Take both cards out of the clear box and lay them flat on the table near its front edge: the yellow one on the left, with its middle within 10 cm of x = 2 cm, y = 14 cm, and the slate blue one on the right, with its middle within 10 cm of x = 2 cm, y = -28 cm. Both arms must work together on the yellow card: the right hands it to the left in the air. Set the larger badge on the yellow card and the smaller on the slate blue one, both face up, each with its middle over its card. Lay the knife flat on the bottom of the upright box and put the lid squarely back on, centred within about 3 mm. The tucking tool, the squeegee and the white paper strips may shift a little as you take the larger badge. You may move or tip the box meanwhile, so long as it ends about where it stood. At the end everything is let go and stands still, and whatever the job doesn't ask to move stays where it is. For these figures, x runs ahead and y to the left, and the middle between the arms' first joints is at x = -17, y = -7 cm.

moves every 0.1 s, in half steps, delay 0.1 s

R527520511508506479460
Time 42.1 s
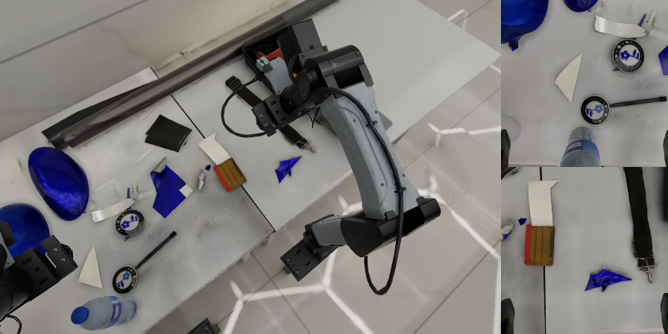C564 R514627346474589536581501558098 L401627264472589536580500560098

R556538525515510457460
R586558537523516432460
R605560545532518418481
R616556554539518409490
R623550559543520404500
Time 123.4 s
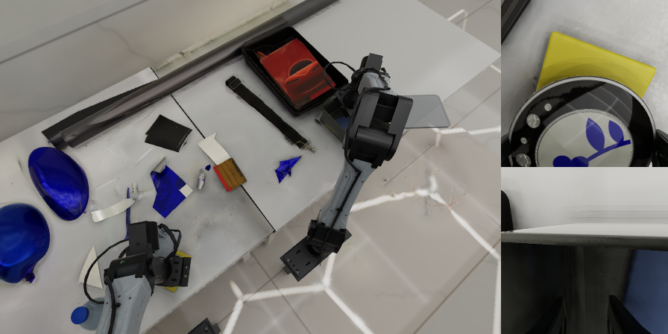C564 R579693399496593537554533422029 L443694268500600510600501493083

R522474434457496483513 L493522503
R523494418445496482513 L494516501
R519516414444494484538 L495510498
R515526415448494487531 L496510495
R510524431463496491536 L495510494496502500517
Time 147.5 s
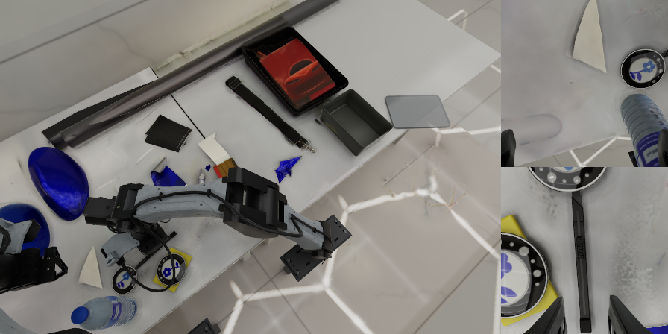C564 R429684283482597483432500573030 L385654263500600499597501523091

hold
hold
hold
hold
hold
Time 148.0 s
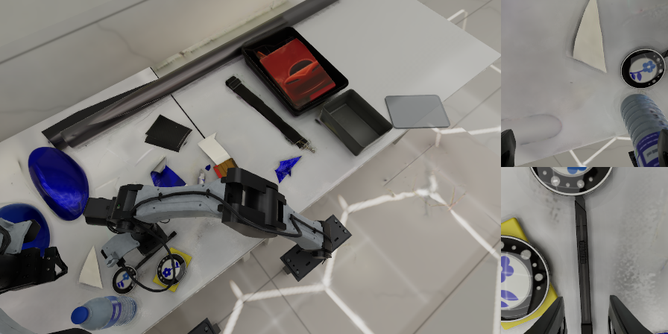C564 R429685282482597481431501573030 L385654263500600499597501523091

R497518499
R497538495
R499554494
R503564492499498498500
R501556493
R497546495
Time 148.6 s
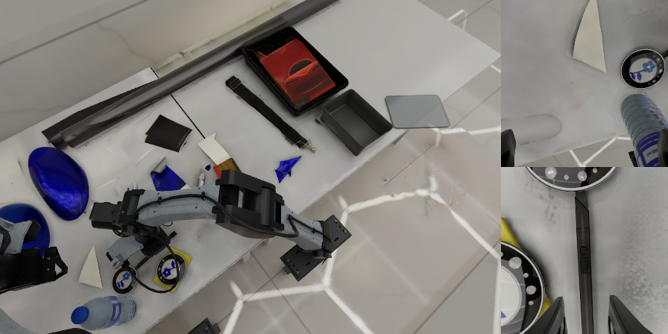C564 R429692282483597481431502572030 L385654263500600499597501523091

R496534497
R498530496
R500522496
R503516496
R505510496
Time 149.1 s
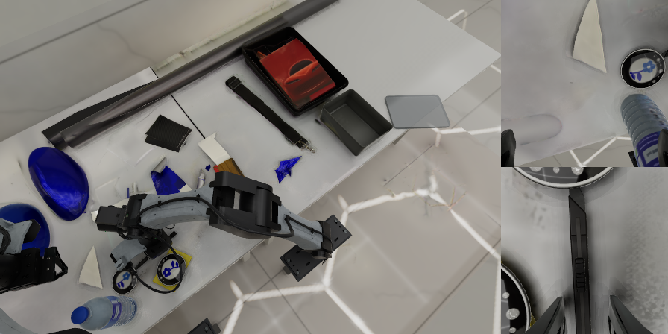C564 R428697282482596481431501572030 L385654263500600499597501523091

R507508497
R507508497
R509508496
R507506497
R505504497
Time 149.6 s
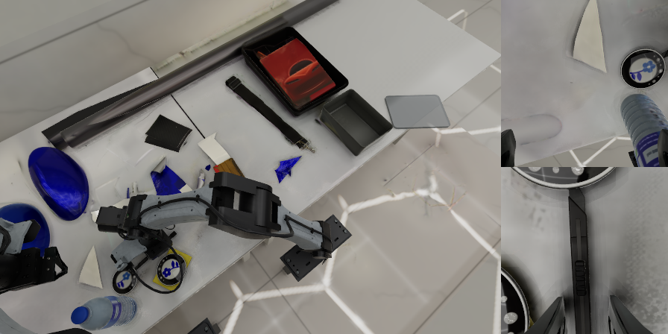C564 R428698281482596481431501572030 L385654263500600499597501523091

R504504498
R504504498
R504504498502500499471
R504504498502500499471
R508502498501500497488
R508502498499500498492
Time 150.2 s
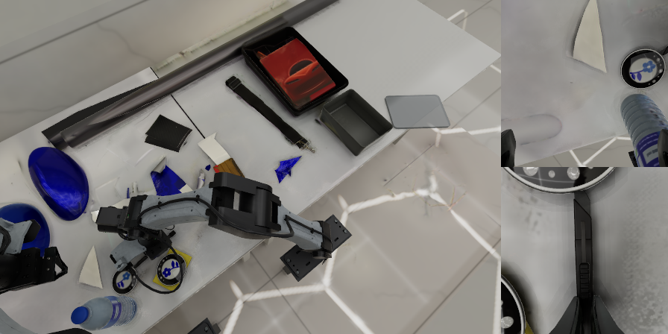C564 R427698282480596481431500572009 L385654263500600499597501523091

R508502498499500498492
R508502498501500497492
R508502498
R508502498
R517500508
R526498517
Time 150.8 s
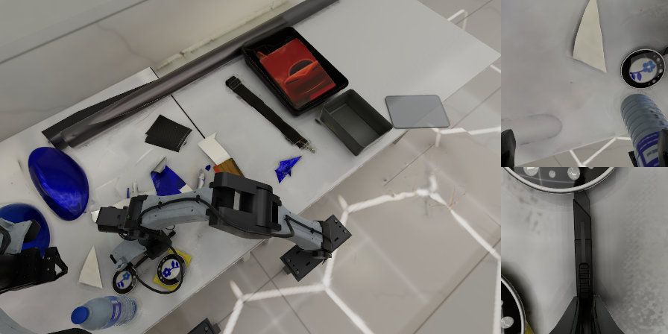C564 R427698282480596481431499572009 L385654263500600499597501523091

R528480518
R529464519
R524414518
R519364517
R538330538501514502492
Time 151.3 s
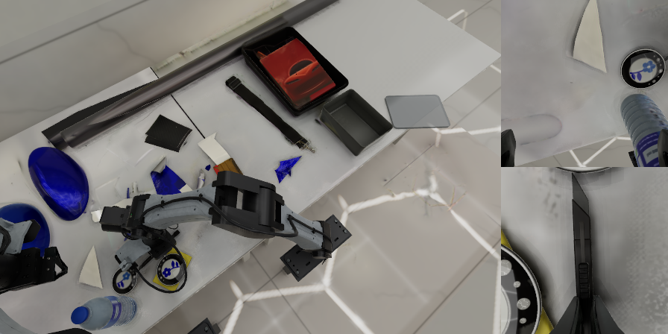C564 R431697281485597480429503571009 L385654263500600499597501523091

R558312557502524508492
R610352583503538505492
R637398599501550502492
R653446605501556497492
R644462604502558499492
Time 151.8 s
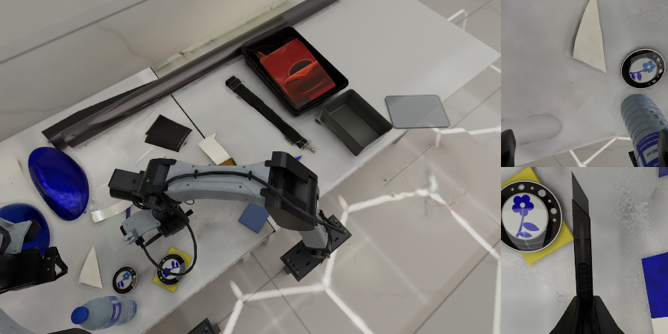C564 R447672293480596483442502581009 L385654263500600499597501523091

R635462604504556505492 L520524506497500499500
R632458606505556506492 L542548513496500500500
R633456608508556507492 L572584521491500500500
R635460604507554506492 L589594533493500503500
R640466600506552504492 L585592535495498509500
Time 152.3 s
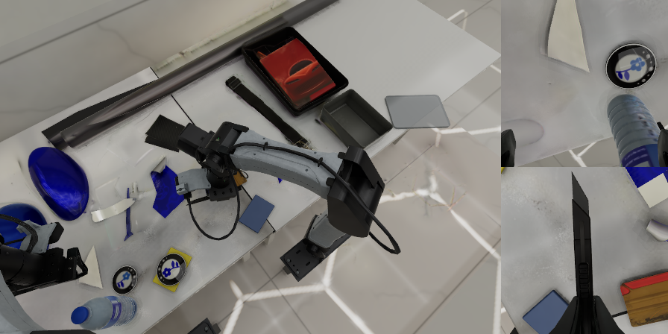C564 R476668313475597491477503597009 L394665263506600492598496522091

R643468596505548502492 L573592537497494512500
R643470592505546502492 L547582520500492513500
R643470587505544502492 L529572506504492514500
R643470583503542501492 L508552494506492513500
R640470582504540503492 L498536490509494514500
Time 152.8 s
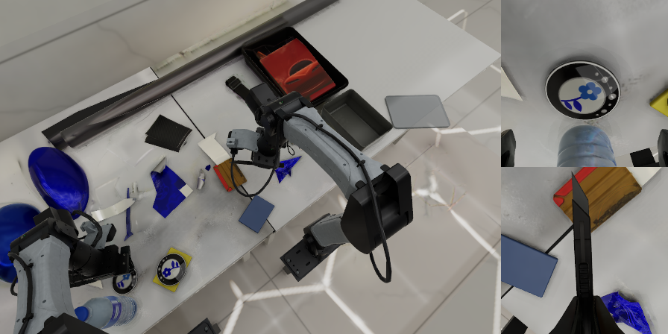C564 R506666335474597502516502599009 L410684265507599486598496521091

R638464585505540502492 L490516498508496512500
R634464592505540502492 L490504502507498510500
R635466593505540502492 L488496503506498508500
R637468593505540502492 L493494499503498507500
R638468592504542500492 L496494495503498505500
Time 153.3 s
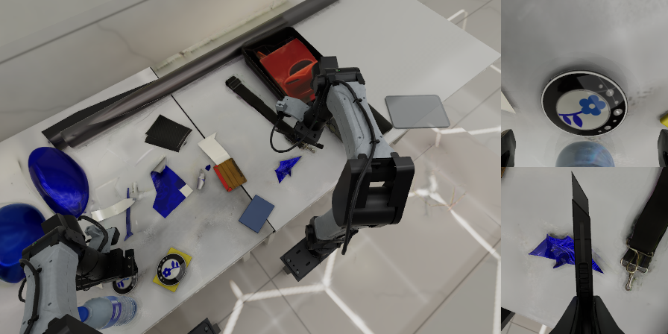C564 R536663353476597510548502588009 L409688265504599489598498522091

R638466590504542500492 L497494495
R638466590504544500492 L498494496
R639468589504546500492 L498498496
R628474579503544501492
R617482569501540502492
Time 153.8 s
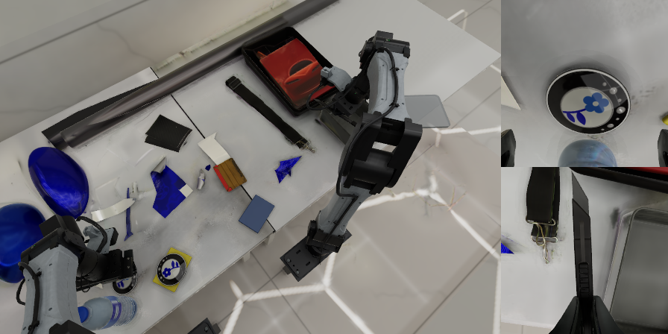C564 R564660374481596519571501570010 L409687264502599490597500523091

R595500552500530500492
R580514542498522501492
R560518529498514501492
R551516524500510500492
R535500512502506499492
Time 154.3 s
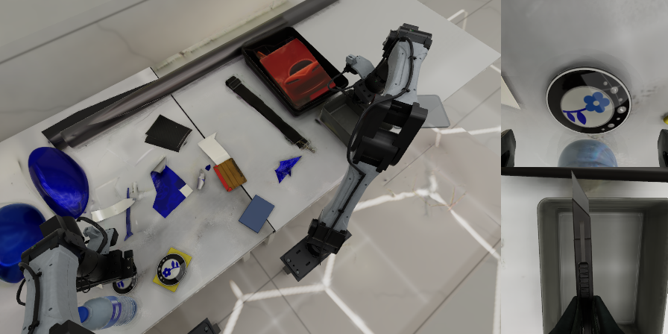C564 R581666385483596520581502559010 L409688264502599489597500523091

R522488505504506498492
R516478501505504497492
R513478500505504497492
R513478500505504497492
R513478500505504497492
R512478501505504497492
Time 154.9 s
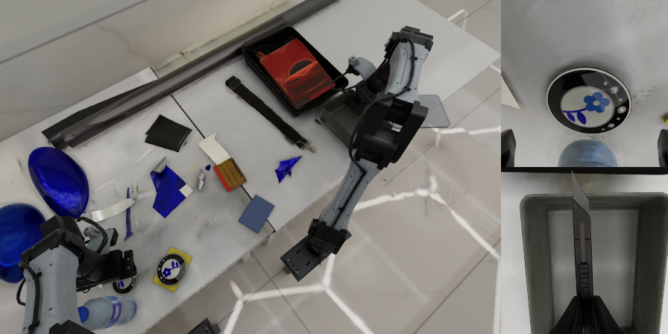C564 R583668386483597519581503558010 L409688264502599489597500523091

R509482500
R504486498
R499490498
R499490498
R500492500
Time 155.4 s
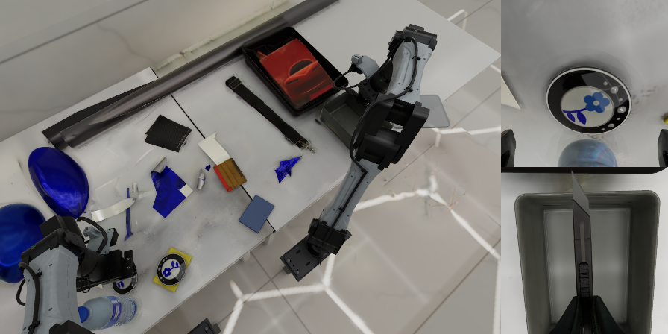C564 R584666386483596521582502557010 L409688264502599489597500523091

R500492500
R500492500
R500492500
R500494500
R500496500
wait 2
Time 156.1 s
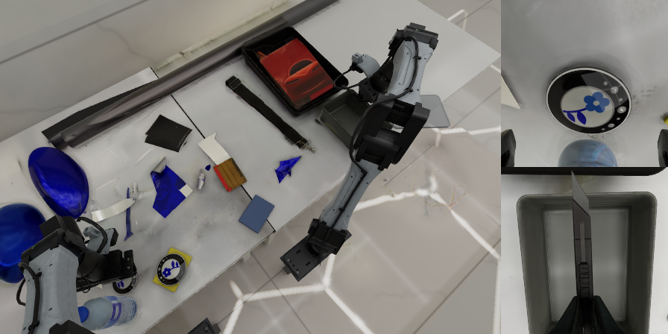C564 R584665386484596522582501557010 L409688264502599489597500523091

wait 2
R507528492 L503522496
R512554483500504500492 L506546493
R513582481 L505556491
R515596491 L499554498
R515598508505500497492 L492544506
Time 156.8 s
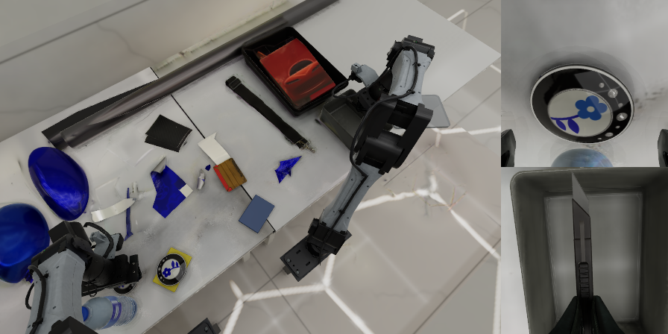C564 R585673381483597519583504555010 L411693262503599488597500523091

R512600516507498497492 L491542509
R511594519509498496492 L493532508
R508596516507498497492 L495524504
R507582514 L497516504
R506572513 L500514500
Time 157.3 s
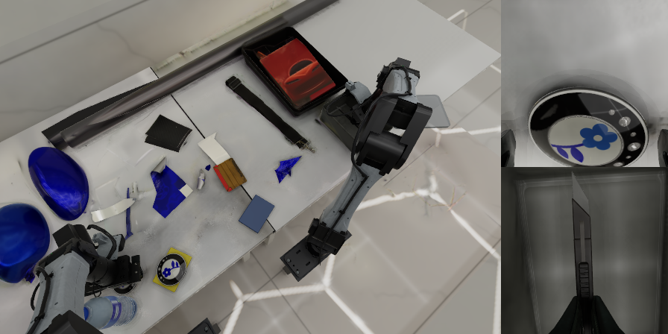C564 R586688381484596522584502554010 L410697263501600491597501523091

R504564509 L502514499
R501566502 L504514498
R498560496493498503492 L504512498
R497552495493498503492 L502508499
R497546493493498503492
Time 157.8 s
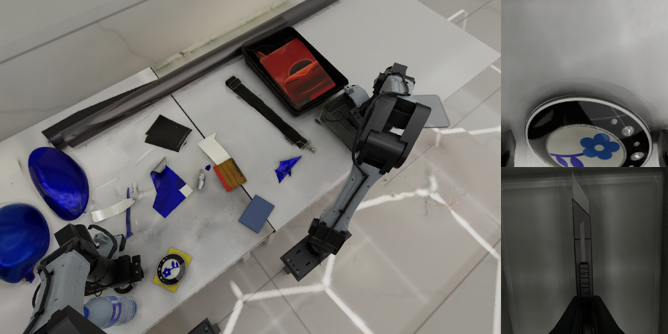C564 R587693383486596525584498554010 L410699263502599490597500523091

R496542491493498503492
R496542491491498504515
R495542489491498504515
R495538489493498503513
R496524491
